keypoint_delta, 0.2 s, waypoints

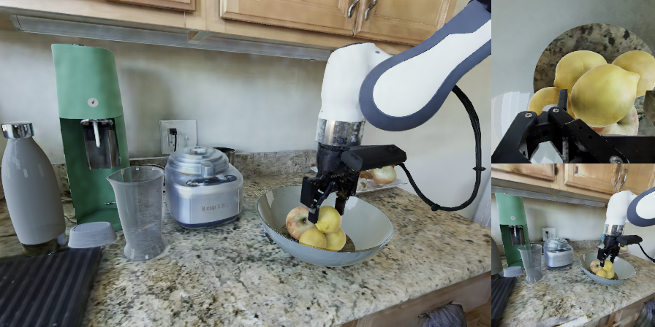R 194 274 474, 2 100 -1, -88 1 -48, 77. Camera 370, 2 32 95, 100 -5 0

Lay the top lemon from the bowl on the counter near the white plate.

R505510499499502505491500501
